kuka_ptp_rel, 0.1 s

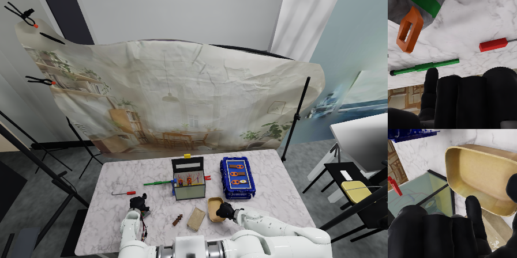R joints -108 -4 56 -122 -93 6 -12, 294 -233 109, 20 -9 -98, -64 -77 -7, 42, tips -24 -128 201, -11 -178 196, -30 -137 94, -13 -136 82, 2 -128 80. L joints 113 -74 -102 -108 81 -10 -15, 403 314 84, 15 -34 -93, 93 36 1, 58, tips -51 131 192, -39 196 189, -29 139 86, -18 136 76, 1 131 70. Camera -122 -17 1337, 70 -4 -71, -8 -100 -2

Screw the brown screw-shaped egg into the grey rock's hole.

R: PTP_REL {A1 1.25, A2 -5.53, A3 -0.70, A4 -1.70, A5 -2.76, A6 -2.98, A7 5.49}
R: GRIP(39.9)
L: PTP_REL {A1 2.64, A2 -1.66, A3 -1.41, A4 -1.52, A5 -0.47, A6 1.59, A7 0.71}
L: GRIP(61.9)
